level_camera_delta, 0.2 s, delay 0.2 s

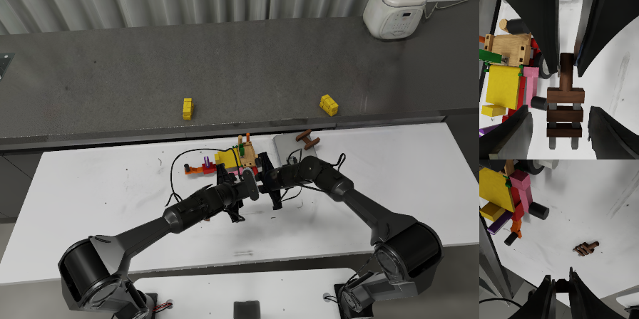R 23 767 394, -67 71 20, 28 49 -83, 9. L -26 771 382, 24 80 55, 27 49 -83, 43. Camera 933, -1 85 53, 100 2 0

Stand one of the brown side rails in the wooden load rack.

R500497501501500501491 L463480478499498499501
